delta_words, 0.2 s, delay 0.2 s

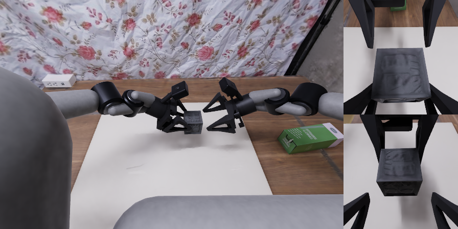R 115 390 362, -86 50 -2, -1 1 100, 76. L 48 400 360, 84 55 1, 0 1 -100, 53. Base. Camera 557, 0 72 70, 100 0 0

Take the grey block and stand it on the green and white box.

R left 29 down 4 near 1 ccw 1 tipleft 1 close 9 L right 0 close 10 B500500500
